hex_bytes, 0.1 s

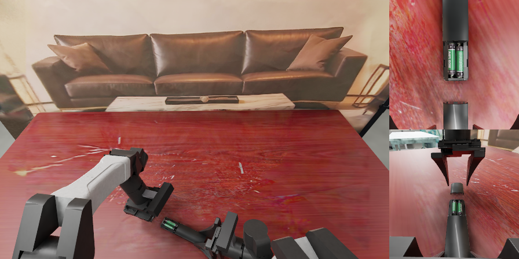R 17 695 240, -88 25 41, 42 0 91, 33. L -165 682 329, 32 94 -13, -43 2 -90, 50. Camera 703, 0 69 73, 100 0 0

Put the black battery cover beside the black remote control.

8048007FF800800800BB982380B8008467D775457B
